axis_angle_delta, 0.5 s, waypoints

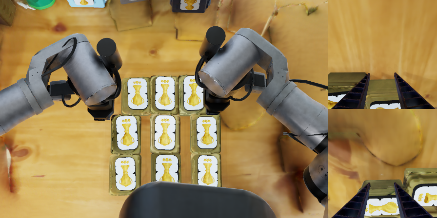R 388 -74 33, 0 0 -100, -100 -8 0, 51. L 354 163 31, 0 0 -100, 100 10 0, 51. Camera 136 10 1130, 19 2 -98, 9 -100 0

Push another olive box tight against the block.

right position: -3.3 -5.1 0.0; rotation: -0.49 0.30 -0.82 0.2; gripper: 5.0
left position: -8.1 -0.6 0.0; rotation: -0.39 0.41 -0.82 0.5; gripper: 5.0
